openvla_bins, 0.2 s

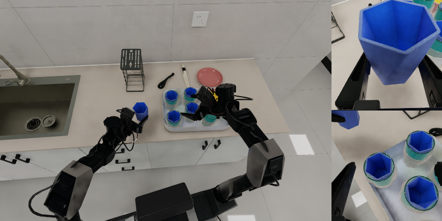R 101 -25 768, -79 -14 60, 48 -75 45, 99. L -116 17 809, 52 -56 64, 84 48 -26, 59. Camera 869, 2 -52 -85

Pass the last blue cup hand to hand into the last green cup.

114 125 120 129 121 116 240 148 124 128 126 133 138 44
